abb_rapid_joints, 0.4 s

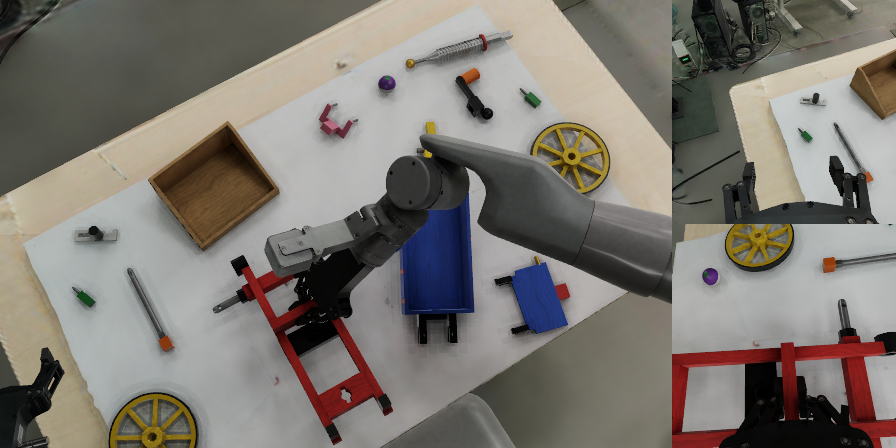R joints 32 32 -51 -85 12 28 60, 380 0 75, -6 70 -71, 99 -4 -13, 12. L joints 4 15 -21 -116 14 54 -51, 465 317 194, 78 -22 -58, -28 -96 -1, 70. Camera 189 64 1038, 27 -16 -95, -51 -86 0
T_ROB_R: MoveAbsJ [31.8,32.3,-50.7,-84.9,11.9,27.8,60.1], vmax, fine, tool0;
T_ROB_R: g_MoveTo 11.9;
T_ROB_L: MoveAbsJ [3.7,14.6,-20.7,-115.6,13.9,54.0,-51.1], vmax, fine, tool0;
T_ROB_L: g_MoveTo 70.4;

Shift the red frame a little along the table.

T_ROB_R: MoveAbsJ [34.2,32.3,-51.9,-83.4,11.3,25.8,63.7], vmax, fine, tool0;
T_ROB_R: g_MoveTo 0.0;
